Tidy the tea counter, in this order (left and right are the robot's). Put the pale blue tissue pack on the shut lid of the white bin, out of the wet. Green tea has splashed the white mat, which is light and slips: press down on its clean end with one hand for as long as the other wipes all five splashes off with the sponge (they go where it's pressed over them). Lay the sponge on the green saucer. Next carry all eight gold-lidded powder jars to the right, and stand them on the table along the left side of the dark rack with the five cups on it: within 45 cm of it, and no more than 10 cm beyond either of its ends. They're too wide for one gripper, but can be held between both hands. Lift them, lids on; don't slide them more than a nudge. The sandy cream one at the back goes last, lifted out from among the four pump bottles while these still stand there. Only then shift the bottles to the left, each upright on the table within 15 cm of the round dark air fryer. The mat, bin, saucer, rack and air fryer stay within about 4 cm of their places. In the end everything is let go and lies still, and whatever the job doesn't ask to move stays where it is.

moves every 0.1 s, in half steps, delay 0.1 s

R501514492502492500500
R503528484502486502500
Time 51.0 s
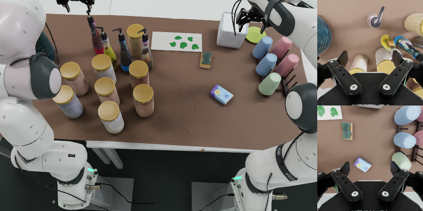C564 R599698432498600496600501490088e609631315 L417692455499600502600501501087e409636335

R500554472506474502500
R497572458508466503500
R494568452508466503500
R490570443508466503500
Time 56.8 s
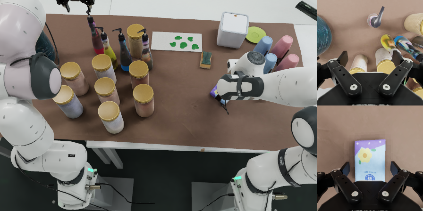C564 R582768396488599510566500575088e607629302 L417692455499600502600501501087e409636335

R496516504
R496512504
R496506504
R496504504
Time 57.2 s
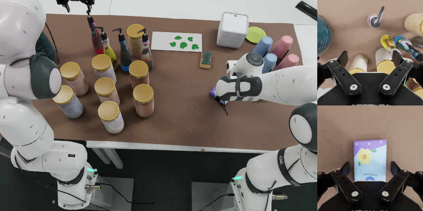C564 R582770396488599510566500575088e607629304 L417692455499600502600501501087e409636335

R496502504
R496502504
R496502504500500500460
R496502504500500500460
R496502504500500500460
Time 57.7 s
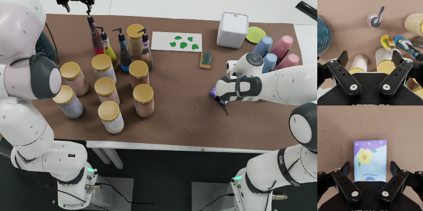C564 R582770396488599510566500575079e607629304 L417692455499600502600501501087e409636335

R498502502500500500464
R498502500500500500479
R500504498500500500480
R500502498500500500480
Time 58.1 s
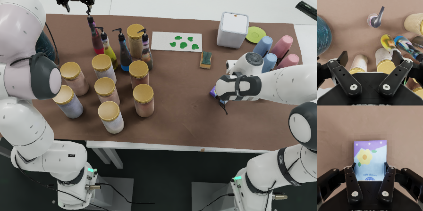C564 R581770397488599511566500575056e607629305 L417692455499600502600501501087e409636335

R500502498500500500480
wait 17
R502480498
R502460498
R499434520500504500490
R499410544500506500490
R503400572500510500490
R509400590502512498490
R513410597502514496490
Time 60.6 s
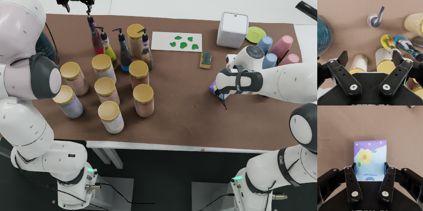C564 R579764402486599510567502574056e607629304 L417692455499600502600501501087e409636335

R516432577502512494490
R518442581500512494490
R521446587500514494490
R523442599500514494490
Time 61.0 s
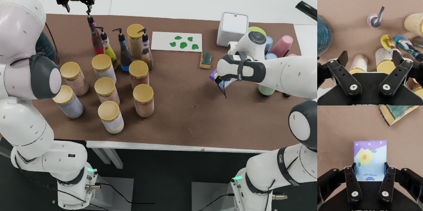C564 R579755412486598512571502571056e607630306 L417692455499600502600501501087e409636335

R524448584500512494490
R528446586497514492490
R533442588497514492490
R535434596499516492490
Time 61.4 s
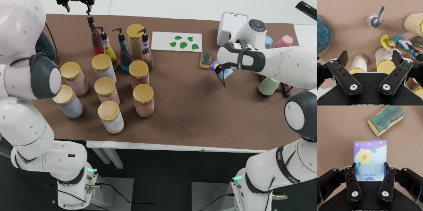C564 R580751423486598512574503567056e606631312 L417692455499600502600501501087e409636335

R534440582499514492490
R540440583499514492490
R544438585499516492490
R549430593499518490490
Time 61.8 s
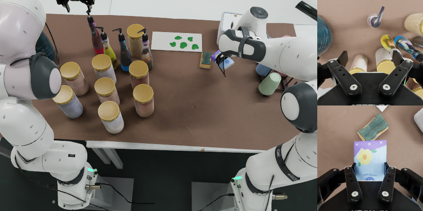C564 R581745433486598512577504564056e606633318 L417692455499600502600501501087e409636335

R546438577499516490490
R550438580499516490490
R556438582499516490490
R563432590501518490490
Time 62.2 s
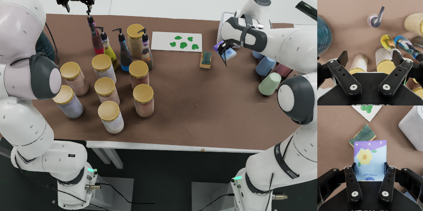C564 R584740443486598512580504559056e607635324 L417692455499600502600501501087e409636335

R558438576501516490490
R556442580499516490490
R556446584499518490490
R561444596499518490490
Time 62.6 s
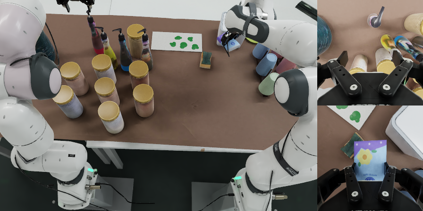C564 R589736454486598513584504555056e607638330 L417692455499600502600501501087e409636335

R556450580499516490490
R557454586499516488490
R557458590499518488490
R558456600501518488490
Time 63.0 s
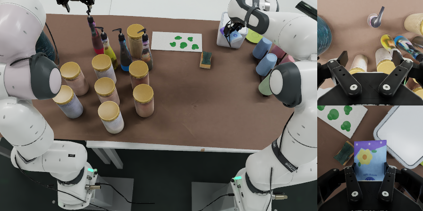C564 R593733464487598513586505550056e608643339 L417692455499600502600501501087e409636335

R554458582501516488490
R555462586501516488490
R557464590499516488490
R557464598499518488490
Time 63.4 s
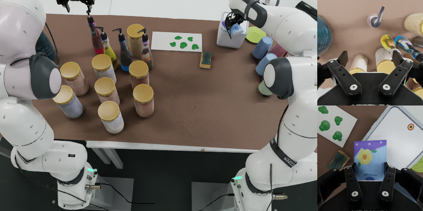C564 R596733476487598514589505546056e608650348 L417692455499600502600501501087e409636335

R557482592501516488490
R552500584501516488490
R544510559501512488490
R537508537501510488490
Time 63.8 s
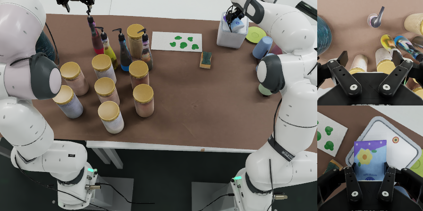C564 R600737487488598514590505542056e609660358 L417692455499600502600501501087e409636335

R532488520501510488490
R531482508501510488490
R531480506501508488490
R531480506501508488490
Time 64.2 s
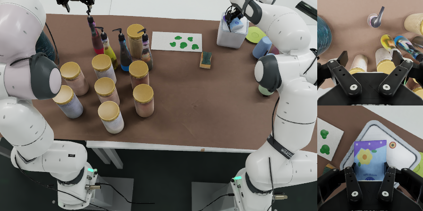C564 R600739490488598514591505542056e609664361 L417692455499600502600501501087e409636335

R531480506501508488490
R531480506501508488490
R528482504501506488532
R520484503499504492532
R512488501500502494532
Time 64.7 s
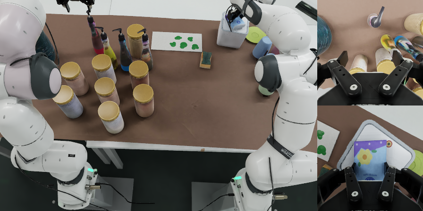C564 R603738490492599515592502539060e609664361 L417692455499600502600501501087e409636335

R502488500500500498523
R496490500500500500511
R494492498
R496496498
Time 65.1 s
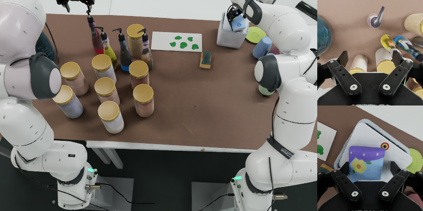C564 R604737491494599515592500538088e609664361 L417692455499600502600501501087e409636335

R496498498
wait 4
R500486498
R500470498
R500444496
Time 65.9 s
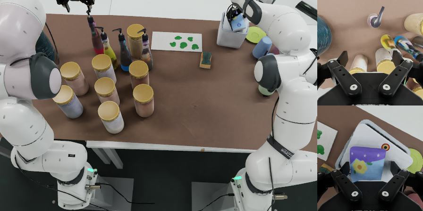C564 R604736491494599515592500538088e609664361 L417692455499600502600501501087e409636335

R502424494
R502424494
R501432492
R501456492
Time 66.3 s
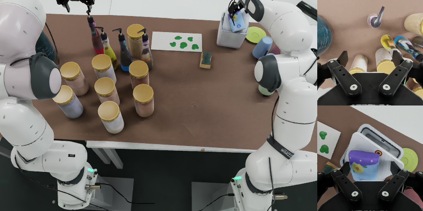C564 R604727491494599515592500538088e609664361 L417692455499600502600501501087e409636335

R502476494
R502490494
R504494494
R502494494
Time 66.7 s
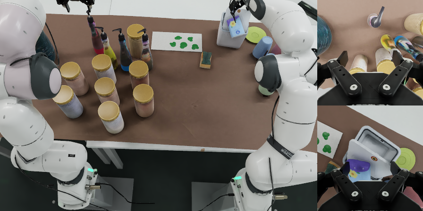C564 R604724490494599515592500538088e609664361 L417692455499600502600501501087e409636335

R502494494
R502494494
R502494494
R502494494
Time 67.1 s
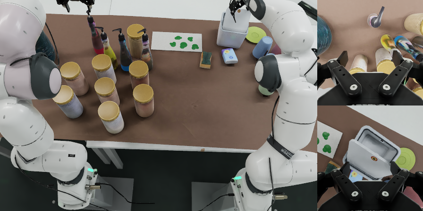C564 R604724490494599515592500538088e609664361 L417692455499600502600501501087e409636335

R502496496
R502500496
R502502496
R502504496
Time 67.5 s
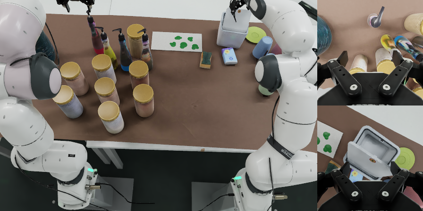C564 R604722490494599515592500538088e609663360 L417692455499600502600501501087e409636335

R500504496
R500504498
R500506498
R498506498
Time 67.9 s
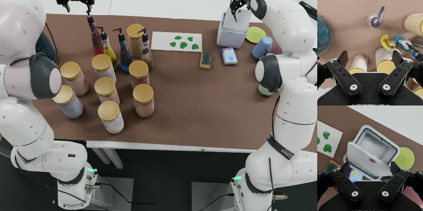C564 R604722490494599515592500538088e609663360 L417692455499600502600501501087e409636335

R498506500
R498506500
R498506500
R500506500
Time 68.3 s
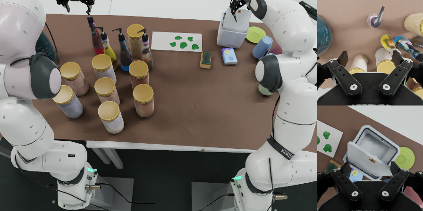C564 R604722490494599515592500538088e609663360 L417692455499600502600501501087e409636335

R500506500
R502506498
R500504498
hold
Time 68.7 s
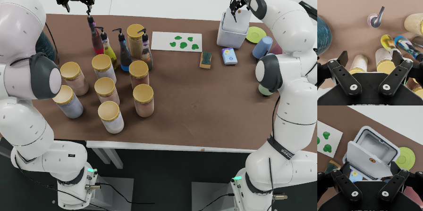C564 R604723490493599515592501538088e609663360 L417692455499600502600501501087e409636335

hold
R498490504
R498484506
R501484508
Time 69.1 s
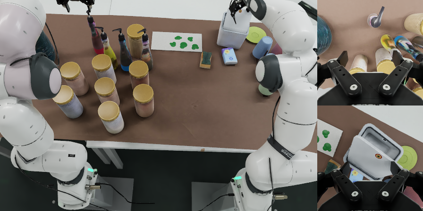C564 R604725489493599513592501538088e609663360 L417692455499600502600501501087e409636335

R500488506
R500492506
R500496506
R500500506
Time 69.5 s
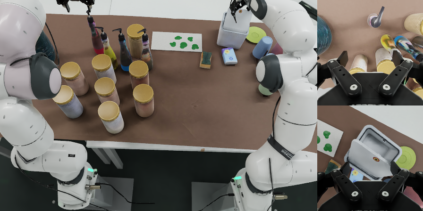C564 R604723489493599514592501538088e609662359 L417692455499600502600501501087e409636335

R500502504
R500504504
R500504504
R500504504
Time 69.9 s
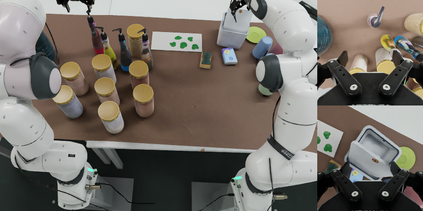C564 R604722489493599515592501538088e609662359 L417692455499600502600501501087e409636335

R500504504502504500493
R500506504504510500493
R500506506506520500478
R500508504510528499484
R500510502512534499469
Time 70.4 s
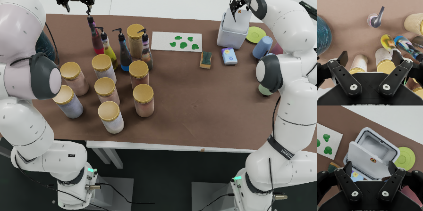C564 R604722491493598517594501534073e609662359 L417692455499600502600501501087e409636335

R502510494512538499483
R503504486512540499468
R505500482512542499482
R506498479512542499468
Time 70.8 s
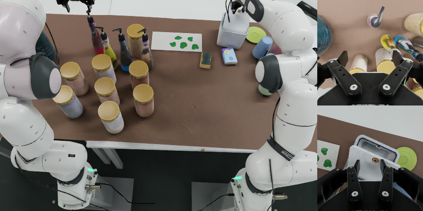C564 R604725494496597524599500516041e608660358 L417692455499600502600501501087e409636335

R506500479514542499483
R509506483512538499470
R509510485512536499484
R511516491508526497485
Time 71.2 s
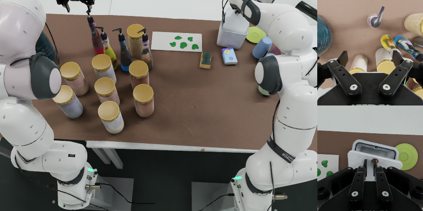C564 R604726495500595531600501497008e606657355 L417692455499600502600501501087e409636335

R512522497506520498500
R512526499504512498500
R512532505504508498500
R513538507504506498500
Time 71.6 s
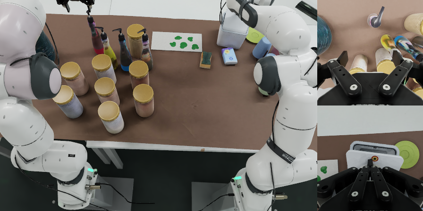C564 R604729496502595532599501489001e605657355 L417692455499600502600501501087e409636335

R511542507504506498500
R508542503504504498500
R508542501
R508540497
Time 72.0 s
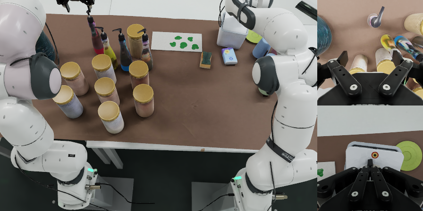C564 R604735497503594533599501489001e605659357 L417692455499600502600501501087e409636335

R508540495
R508538495
R508540493
R506532494
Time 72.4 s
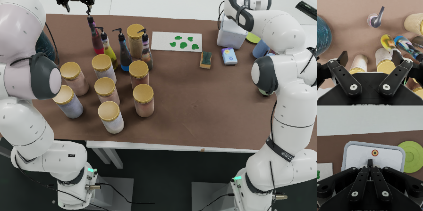C564 R605739498503594534599501489001e605660358 L417692455499600502600501501087e409636335

R505526492
R505520492
R505520490
R505520490
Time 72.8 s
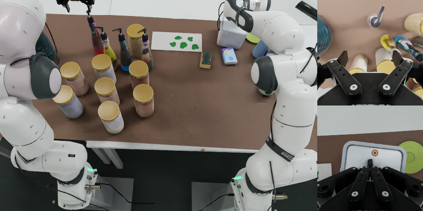C564 R605740498503594534599501489001e605660358 L417692455499600502600501501087e409636335

R505520490
R503518490
R501518488
R501506488
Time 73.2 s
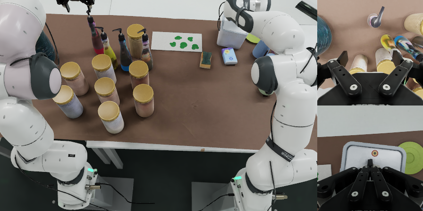C564 R605740498503594535599501488001e605660358 L417692455499600502600501501087e409636335

R501492486
R501468486
R501444486
R501432486
R503426488
R503438490
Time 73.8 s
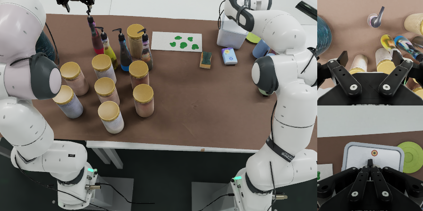C564 R605737498503594535599501488001e605659357 L417692455499600502600501501087e409636335

R503454492
R504470494
R504476494
R504476494
